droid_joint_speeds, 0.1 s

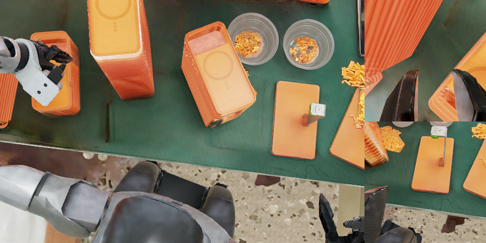R joints 71 -62 -95 -30 87 51 42, 167 -271 247, 71 35 -61, 39 -92 -7, 81. L joints 17 105 16 28 -28 -64 -72, 226 296 173, 29 -35 -89, -75 49 -45, 25. Camera 82 -6 956, 15 6 -99, 36 -93 0

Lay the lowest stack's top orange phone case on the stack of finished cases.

[0.00, 0.00, 0.00, 0.00, 0.00, 0.00, 0.00, 0.00, -0.19, 0.16, 0.04, -0.15, 0.85, -0.26, 0.23, 0.70]
